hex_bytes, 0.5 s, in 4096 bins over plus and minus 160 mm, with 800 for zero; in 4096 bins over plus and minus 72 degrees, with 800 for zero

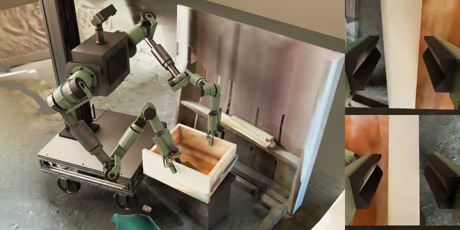R 21 1221 1330, 40 89 -24, -54 1 -84, 42. L 222 1246 1567, 1 100 -1, -54 0 -84, 42. Camera 1714, 0 56 83, 100 0 0

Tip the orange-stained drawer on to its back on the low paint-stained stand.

7FC8077D87F37FF7FCFFF7FD7E87C58077FD7FAFFF
